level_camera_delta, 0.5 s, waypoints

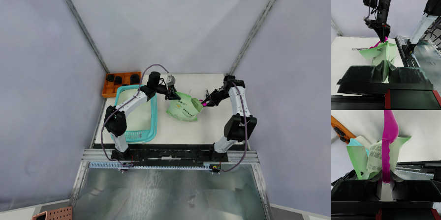R 239 751 464, -54 82 18, 55 51 -66, 20. L 69 691 481, 97 14 -17, -15 -14 -98, 11. Camera 970, -3 87 49, 100 3 0

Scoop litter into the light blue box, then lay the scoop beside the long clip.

R471493477508461499480 L501501504501498500489
